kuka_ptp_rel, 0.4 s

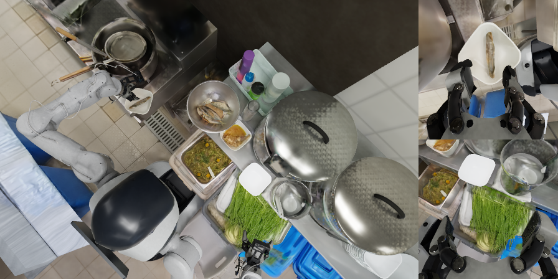R joints -125 -61 167 -129 4 -39 79, 253 -448 228, 76 33 -57, 39 -92 -1, 120. L joints -7 14 12 -109 5 -13 -60, 319 491 113, 28 -9 -96, -30 -95 1, 48. Camera 297 -85 1348, 10 9 -99, 70 -72 1

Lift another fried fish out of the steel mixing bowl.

L: PTP_REL {A1 -1.08, A2 0.22, A3 -2.09, A4 -0.32, A5 -1.50, A6 -0.17, A7 -3.17}
